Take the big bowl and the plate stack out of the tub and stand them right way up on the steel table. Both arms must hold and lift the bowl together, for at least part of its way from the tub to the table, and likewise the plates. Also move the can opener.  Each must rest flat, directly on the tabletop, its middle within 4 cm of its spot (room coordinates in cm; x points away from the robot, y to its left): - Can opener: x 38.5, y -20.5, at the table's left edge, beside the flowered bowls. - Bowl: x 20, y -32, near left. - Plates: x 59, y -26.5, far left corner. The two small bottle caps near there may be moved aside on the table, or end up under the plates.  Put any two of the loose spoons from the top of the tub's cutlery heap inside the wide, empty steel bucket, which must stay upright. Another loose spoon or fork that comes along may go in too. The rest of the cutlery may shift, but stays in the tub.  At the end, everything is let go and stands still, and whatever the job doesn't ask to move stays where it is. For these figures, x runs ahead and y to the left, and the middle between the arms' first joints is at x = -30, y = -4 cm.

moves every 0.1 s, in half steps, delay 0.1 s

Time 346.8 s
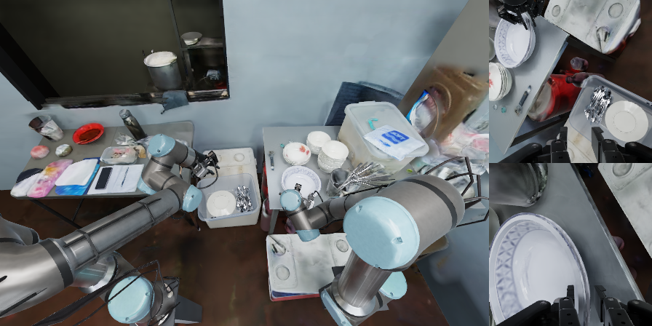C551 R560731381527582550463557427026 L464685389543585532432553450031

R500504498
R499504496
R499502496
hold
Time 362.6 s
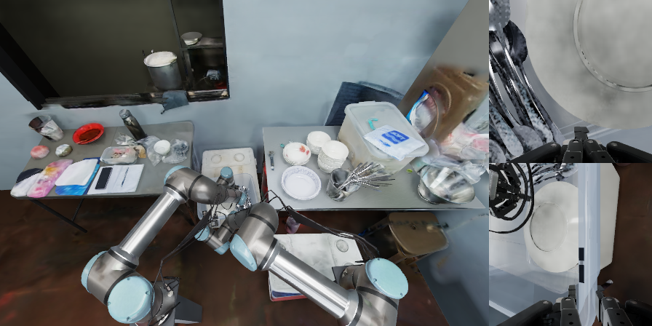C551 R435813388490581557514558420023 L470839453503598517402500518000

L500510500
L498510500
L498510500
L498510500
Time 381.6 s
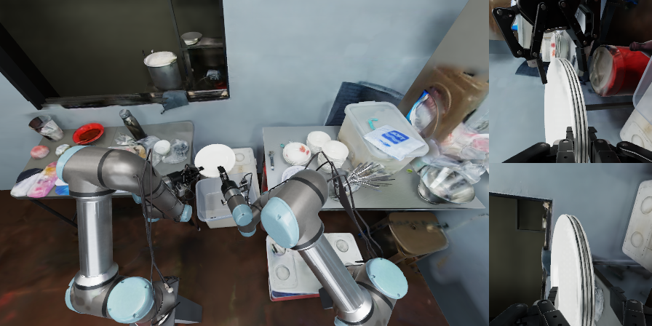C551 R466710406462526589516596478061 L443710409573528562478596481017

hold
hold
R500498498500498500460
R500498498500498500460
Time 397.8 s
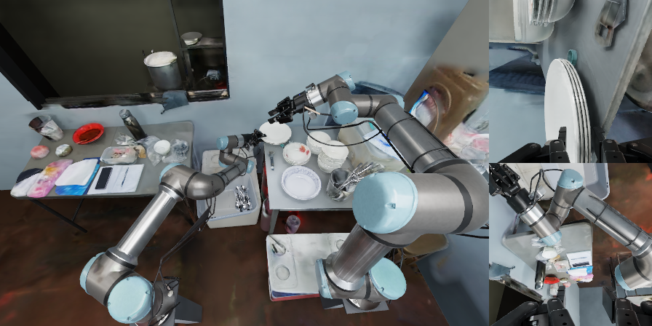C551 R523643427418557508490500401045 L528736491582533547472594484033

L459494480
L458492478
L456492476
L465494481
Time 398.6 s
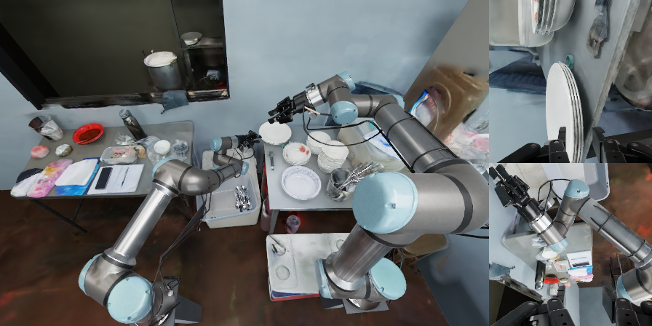C551 R523643427418557508490500401045 L519732486582533547471594484032

L458394478500500500484
L471422484500500500488
L482456490500500500494
L489478496
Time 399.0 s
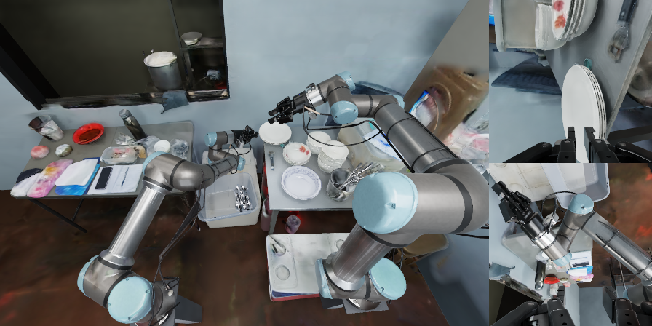C551 R523643427418557508490500401045 L514720483582533547471594484014

L494490499
L496496501
hold
hold
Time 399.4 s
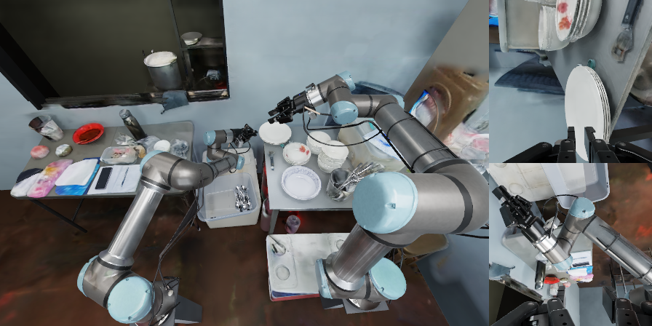C551 R523643427418557508490500401045 L513717483582533547471594484015

L500504502
L502504502
L502504502
L502506500
L500506500
hold
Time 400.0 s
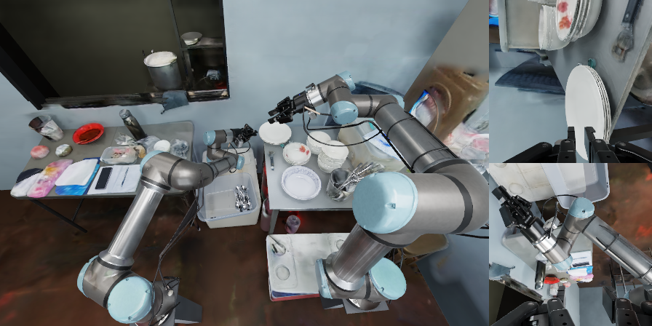C551 R523643427418557508490500401045 L513717483582533547471594484015

hold
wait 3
L500508500
L499534504495498509500
L495576509491496520500
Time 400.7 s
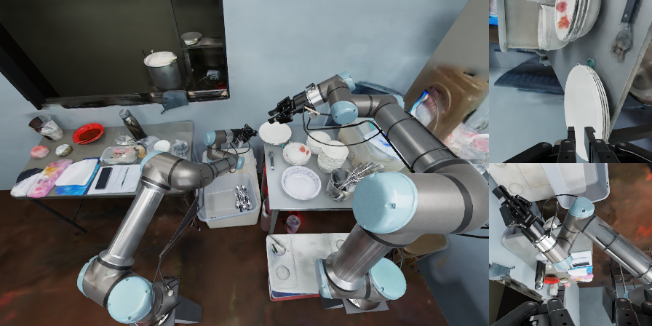C551 R523643427418557508490500401045 L513718483582533547471594484015

L489628510483494535500
L482680505477494552500
L471726492472496567500
L453762473467500580500
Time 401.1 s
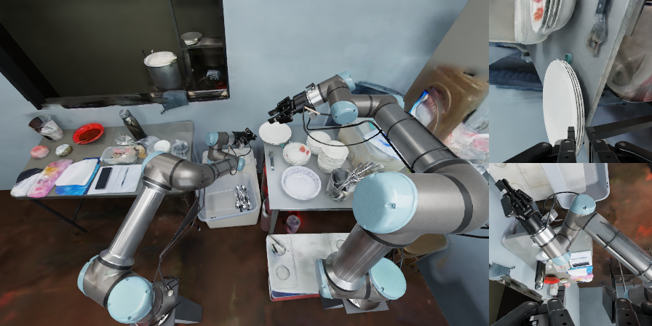C551 R523643427418557508490500401045 L512731484576545546460589478015

L459712470473502565500
L442726450470508571500
L424732426467514578500
L436684435473512563500
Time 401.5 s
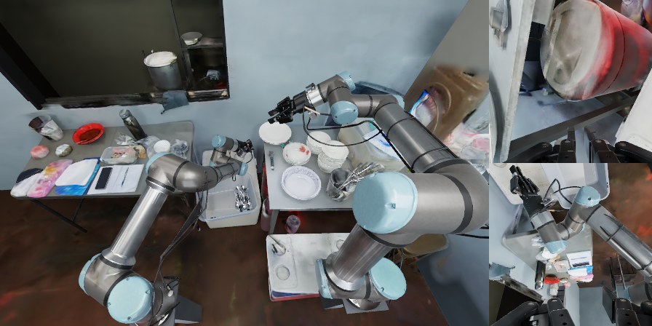C551 R523643427418557508490500401045 L506762480556574538434567467015

L416696413468518570500
L401694395465524574500
L384694376461532579500
L377682365459536579500
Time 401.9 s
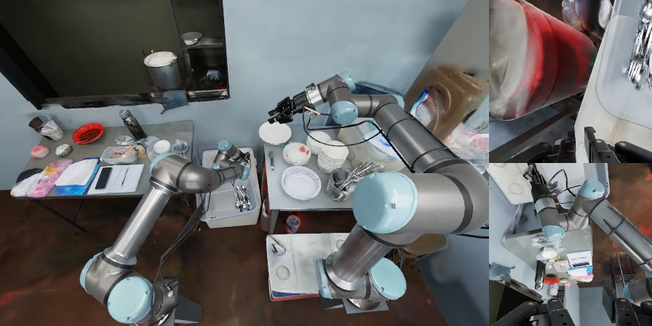C551 R523643427418557508490500401045 L497783472537589525417544466015

L379654368460536573500
L391620383465534562500
L418584409473526547500
L444552440482518529500
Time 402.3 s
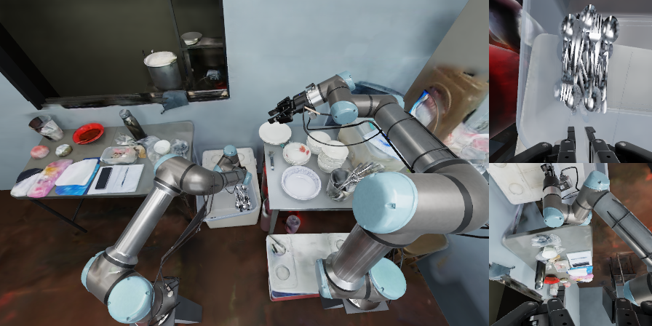C551 R523643427418557508490500401045 L483802457510599507404511474015

L468530464489510518500
L483516480493506509500
L492508489497502505500
L497504494
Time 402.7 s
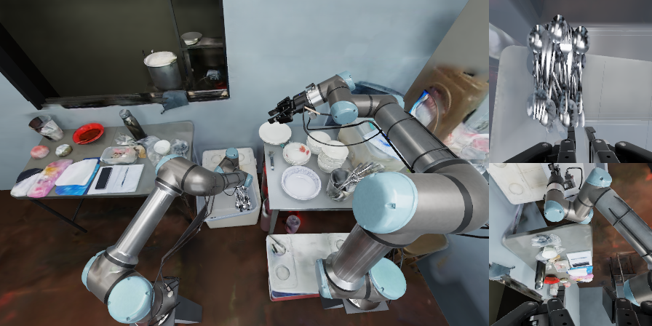C551 R523643427418557508490500401045 L478807451501600500402501479015

hold
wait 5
L505528477
L515588427500504500500
L522642375
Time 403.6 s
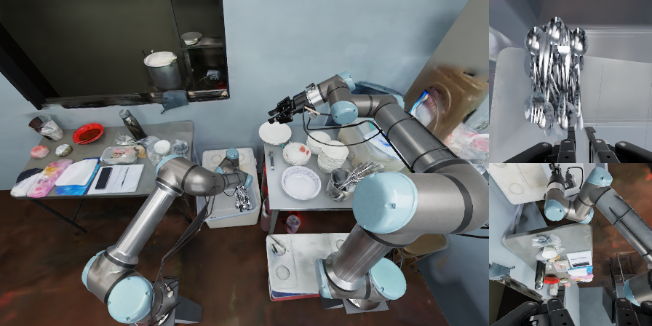C551 R523643427418557508490500401045 L478809450500600500402500480015

L519652360500506500500
L513620387
L507578424
L504542457
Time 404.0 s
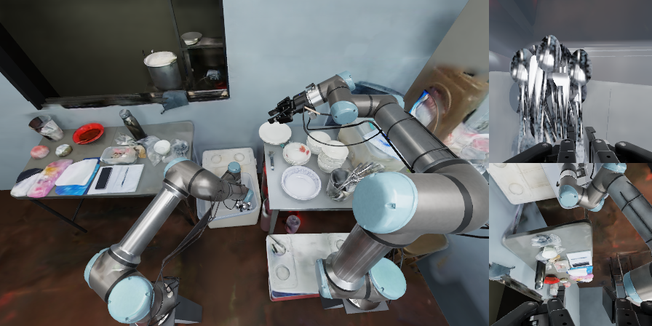C551 R523643427418557508490500401045 L480825435500600500402500482015

L501520480
L501510492
L499504496
hold
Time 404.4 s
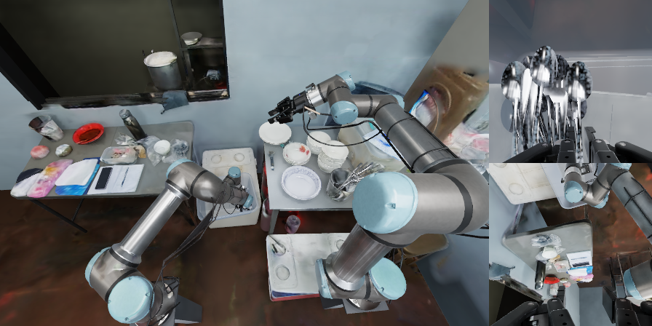C551 R523643427418557508490500401045 L480829431500600500402500482015

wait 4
L500500502
L500504502
L500508502
L500510502
L500514500
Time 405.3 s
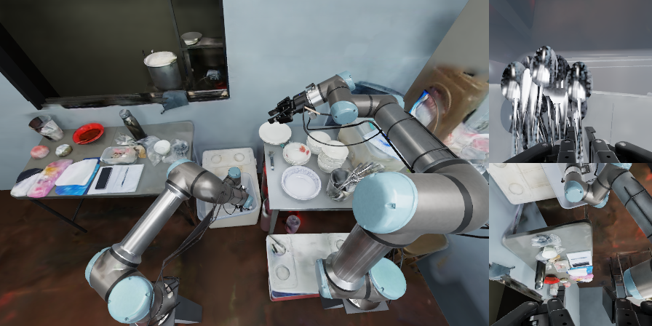C551 R523643427418557508490500401045 L480829431500600500402500482015

L500514500
L500514500
L500512500
L500510500
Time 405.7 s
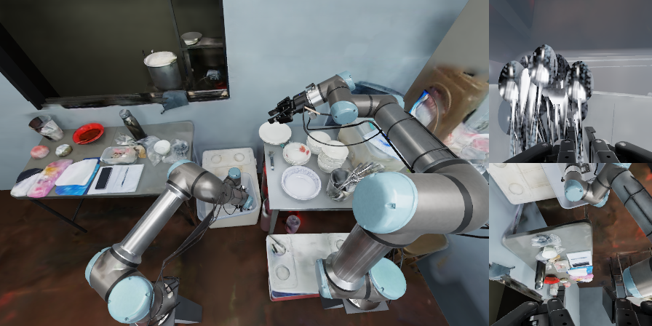C551 R523643427418557508490500401045 L480831431500600500402500482015

L500508500
L500508500
L500508500
L500510500
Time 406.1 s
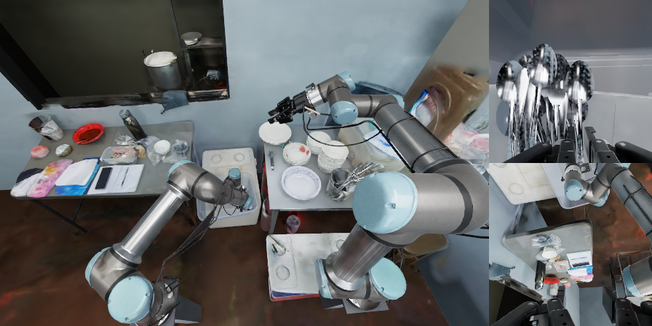C551 R523643427418557508490500401045 L480832431500600500402500482015

L500508500
L500508500
L500508500
L500508500
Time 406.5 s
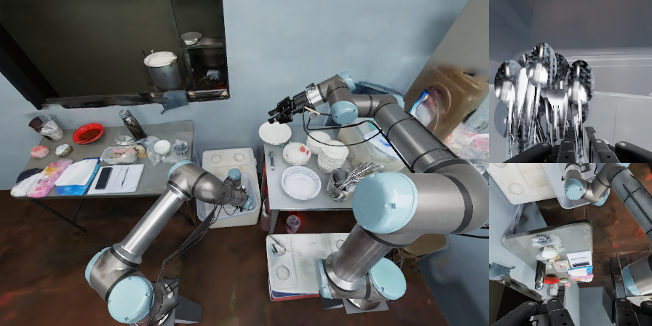C551 R523643427418557508490500401045 L480833431500600500402500482015

L500508500
L500506500
L500504502
hold
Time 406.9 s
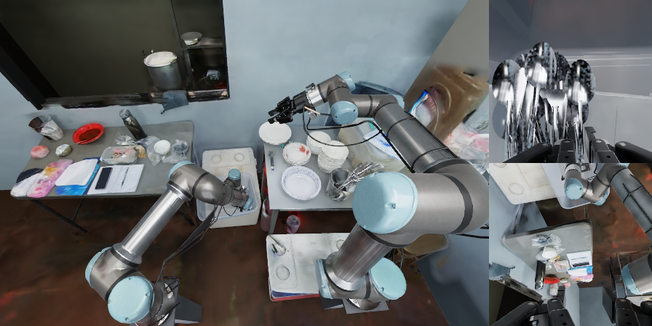C551 R523643427418557508490500401045 L480834431500600500402500482015

hold
hold
L500500500500500500485
L500500498500500500485
